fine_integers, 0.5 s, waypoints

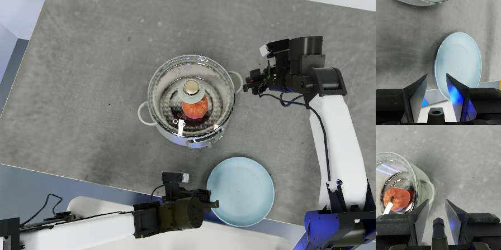R 479 -122 156, 30 46 -84, 51 -82 -26, 29. L 162 -48 51, 39 -46 -80, 8 -85 53, 34. Camera 168 -6 813, 23 5 -97, 19 -98 0
47943,-12245,15580,-26085,-6545,-5912,2949,16199,-4839,5148,25546,2488,4858,3376

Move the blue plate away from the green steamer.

47943,-12257,15583,-26085,-6552,-5914,2867,17399,-6227,2797,25534,2479,4858,3400
